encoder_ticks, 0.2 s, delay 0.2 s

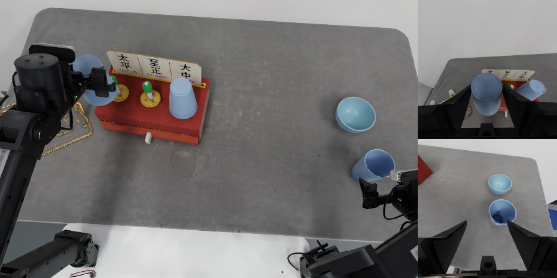R joints -62 67 49 -54 -45 -66, 215 -446 151, 70 13 -70, 20 -98 1, 88. L joints -6 70 77 -36 -3 -2, 379 268 321, 85 -3 -52, -3 -100 -1, 61. Camera -1 -8 876, 38 0 -92, 5 -100 2
1347,2806,2611,1438,1532,1302,88,1984,2846,2921,1633,2009,2030,61

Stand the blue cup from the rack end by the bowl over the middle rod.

1297,2938,2685,1441,1526,1237,90,1877,2915,2944,1695,1951,1998,43
